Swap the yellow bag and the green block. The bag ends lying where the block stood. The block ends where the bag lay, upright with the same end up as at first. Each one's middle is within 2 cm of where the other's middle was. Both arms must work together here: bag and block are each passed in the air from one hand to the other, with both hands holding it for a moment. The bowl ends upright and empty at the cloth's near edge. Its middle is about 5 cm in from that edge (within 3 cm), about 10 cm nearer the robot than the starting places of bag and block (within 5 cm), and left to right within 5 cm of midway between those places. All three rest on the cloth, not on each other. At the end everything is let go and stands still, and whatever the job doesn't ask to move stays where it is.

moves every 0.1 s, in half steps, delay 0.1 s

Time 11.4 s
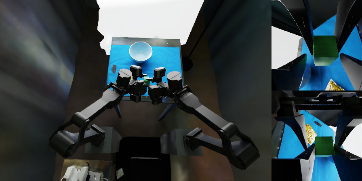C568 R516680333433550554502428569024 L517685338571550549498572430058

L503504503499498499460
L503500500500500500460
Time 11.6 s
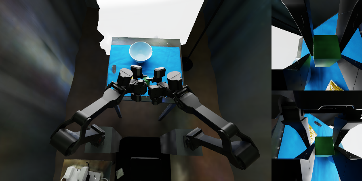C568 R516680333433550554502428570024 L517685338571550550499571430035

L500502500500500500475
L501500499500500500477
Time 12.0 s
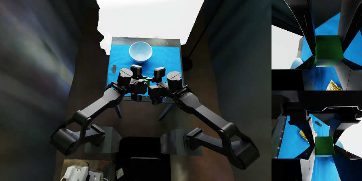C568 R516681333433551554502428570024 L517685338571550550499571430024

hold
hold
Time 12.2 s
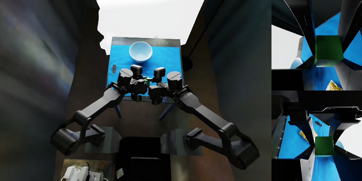C568 R516681333433551554502428570024 L517685338571550550499571430024

R500498500500500503536
R500500500501500501536
R507496496500502500533 L497496497
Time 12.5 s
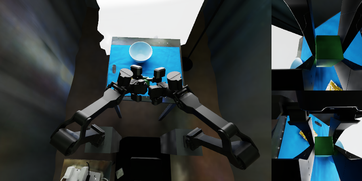C568 R516680333432550554502428569036 L517685338571550550499571430024

R512492490499500499512 L493494496
R522488485493502502524 L476492494496496499490
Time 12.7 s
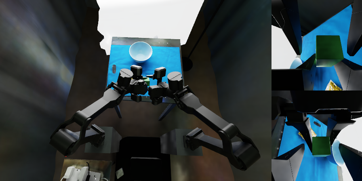C568 R517679332433550554503428570060 L517685337571550550499571430024

R526484484489504503526 L463494492491490497490
R499506510470514508515 L436512506476466491490
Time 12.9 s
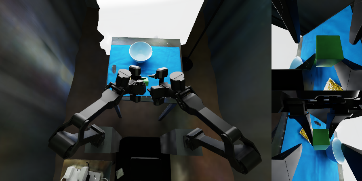C568 R519678331433551554504430571080 L514684337570551550500570428024

R470532538451524514500 L416532519460446481490
R446564559437536517500 L396548522448428473490
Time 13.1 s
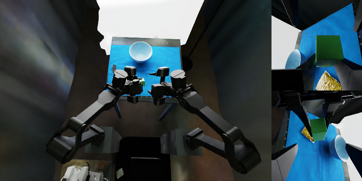C568 R518679333434555551510439579087 L508686337566553554513562423024

R437582567433542516500 L387552520447420469490
R435602562432544513500 L381554512450414466490
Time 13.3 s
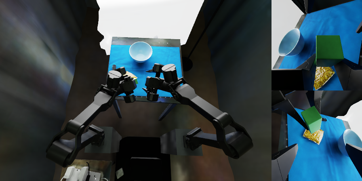C568 R512686339437562546524459588086 L497691339556558560539545420024

R436610555437544512500 L381556503452410463490
R453592538452536507500 L395550494461418466490
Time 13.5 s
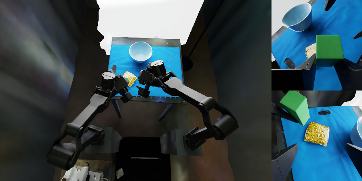C568 R506697345441570541540481590086 L485697340543563565567526430024

R467570523466526504500 L409542488467428468490
R486538512484512502500 L443526490480454481490
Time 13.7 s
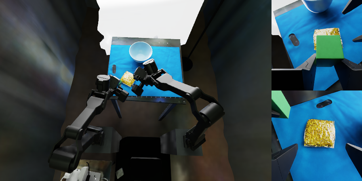C568 R501706349445575536551496586086 L475701339532567567586509450024

R494514503493504502500 L469512495491474489490
L490502499498492496490
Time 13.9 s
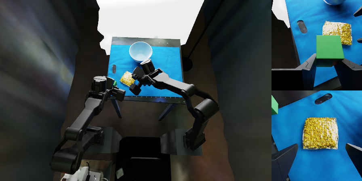C568 R500709350446577535554500584086 L470704338526570567593500464024

L494500500
hold
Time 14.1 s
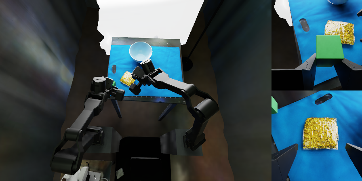C568 R500709350446577534554501584086 L469704338525570567594499465024

hold
hold
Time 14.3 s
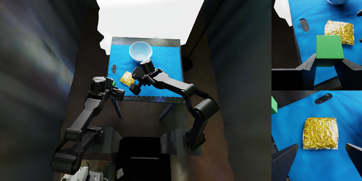C568 R500709350446577534554501584086 L469704338525570567594499465024

hold
R497508503
R490512507
R476528513
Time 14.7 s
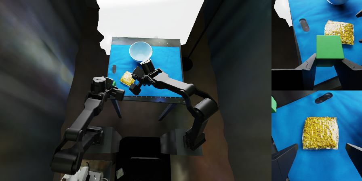C568 R500710350446577534554501584086 L469704338525570567594499465024

R467538523
R472534518
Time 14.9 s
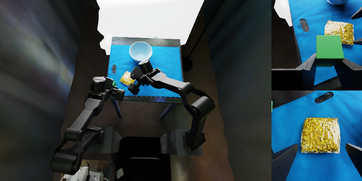C568 R496714352446577534554501584086 L469704338525570567594499465024

R482520513
R490508504
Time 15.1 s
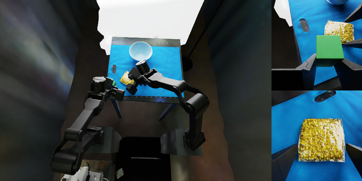C568 R495716353446577534553501585086 L469704338525570567594499465024

hold
R500498500503500500460
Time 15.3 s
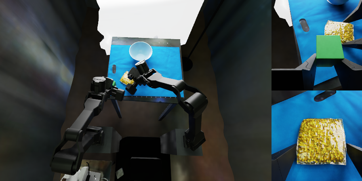C568 R494717353446577534554501584086 L469704338525570567594499465024

R499498501501500501460
R499500499500500500460
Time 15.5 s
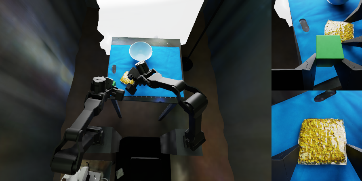C568 R494717353446577534554500584073 L469704338525570567594499465024

R500500500500500500460
R500500500500500500460
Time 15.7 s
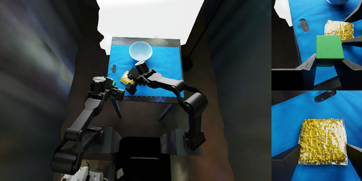C568 R494717353446577534554500584072 L469704338525570567594499465024

R499500499500500500460
R500492500
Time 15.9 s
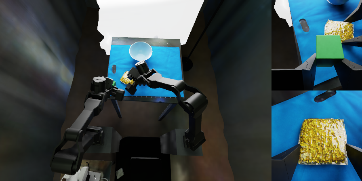C568 R494717353446577534554500584072 L469704338525570567594499465024

R501484501
R508460500504498498490
R517438500510494498490
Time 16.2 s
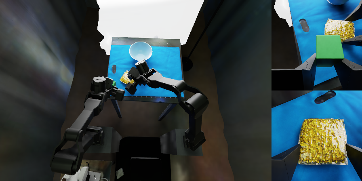C568 R494715353446577534554500584072 L469704338525570567594499465024

R551418493527482495490
R580408485542472490490
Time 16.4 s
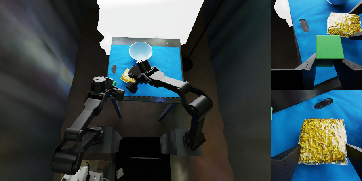C568 R497708353445575536551496586072 L469704338525570567594499465024

R607410469555464483490 L507500507
R618410457565462479490 L515496517
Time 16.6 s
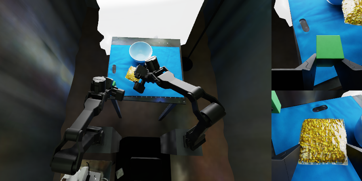C568 R506698351444571542541480589072 L470704338526570567594499465024

R606430452563466477490 L544496544500504500490
R594448451556472476490 L567502566
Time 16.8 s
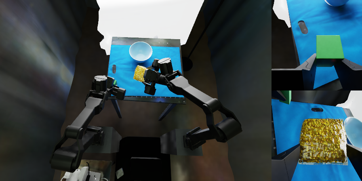C568 R517689347442565550527457586072 L472704340526570566593500464024

R557472466536482482490 L588512576500504500490
R531486479521490490490 L594524573
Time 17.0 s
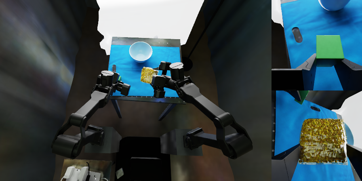C568 R526685343442560556515441579072 L479704347527570566593500463024

R508496491508496497490 L569536549500502500490
R503500497 L540542527
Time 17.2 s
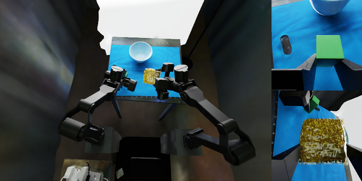C568 R528684341442558557511436576072 L490708355527570566593500462024

L513544510
L506540503
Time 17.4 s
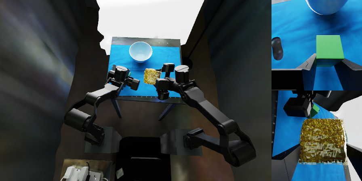C568 R528683341442558558511435576072 L491712356528570566592500461024

L500526500
L500516497
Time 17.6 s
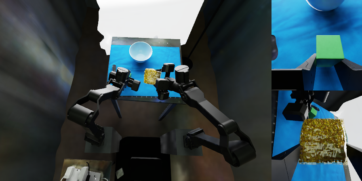C568 R528683341442558558511436576072 L492715356528570566592500461024

L501506499
hold
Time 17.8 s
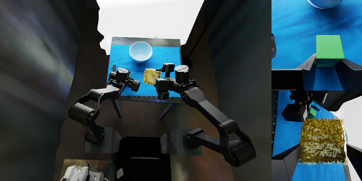C568 R528684341442558558511436576072 L491716356527570566592500461023

hold
hold
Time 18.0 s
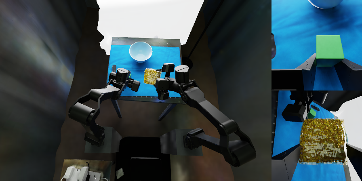C568 R528684341442558558511436576072 L491716356527570566592500461023

hold
L497500500500500500536
L499502499500502500536
L501496499500500500533
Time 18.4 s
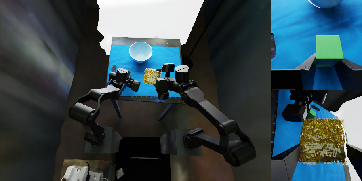C568 R528684341442558558511436576072 L491716356527570566592500462036

L500492497500500500512
L493464485
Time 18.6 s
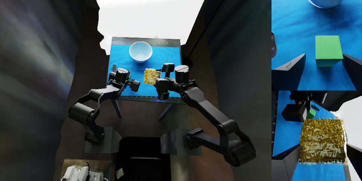C568 R528683341442557558511436576072 L491716356527571565592500461060

L488438472
L491432463502508504500
